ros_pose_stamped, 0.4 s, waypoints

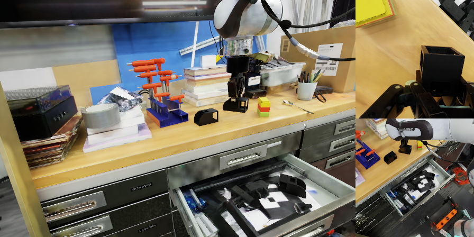R 635 14 408, 0 0 -100, -67 75 1, 46. Camera 89 381 598, 91 -23 -35, -27 -96 -8
pose: {position: {x: 0.6347, y: 0.0137, z: 0.4084}, orientation: {x: 0.356, y: -0.935, z: -0.003, w: 0.001}}
gripper: {position: 0.0457}

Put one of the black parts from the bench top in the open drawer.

pose: {position: {x: 0.5237, y: -0.0739, z: 0.4136}, orientation: {x: 0.198, y: -0.980, z: -0.003, w: 0.003}}
gripper: {position: 0.0051}
